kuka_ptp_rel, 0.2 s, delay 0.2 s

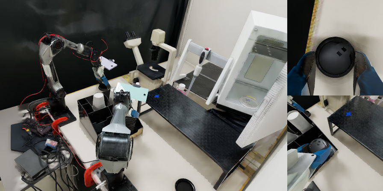R joints 47 55 -39 -11 38 153, 225 -81 134, 54 41 -74, 61 -79 0, 82. L joints 11 88 -50 -5 30 142, 354 341 22, 41 7 -91, 16 -99 0, 76. Camera -299 -654 847, 59 54 -60, 74 -67 12

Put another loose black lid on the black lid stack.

R: PTP_REL {A1 -0.45, A2 0.98, A3 -0.44, A4 0.75, A5 0.56, A6 -0.94}
R: GRIP(77.7)
L: GRIP(71.2)
